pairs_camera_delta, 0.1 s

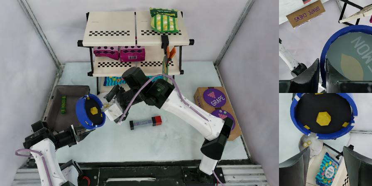R -123 43 701, -84 36 40, -50 -81 -30, 60. L -213 159 752, 71 -19 68, -34 -94 8, 9. Camera 925, 1 -56 -83

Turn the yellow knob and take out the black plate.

R: position x=+0 y=+0 z=+1 rotation rx=-0.1 ry=+0.0 rz=+0.0 grip=+1 | L: position x=+3 y=-7 z=-9 rotation rx=+3.1 ry=+2.3 rz=-0.9 grip=-9
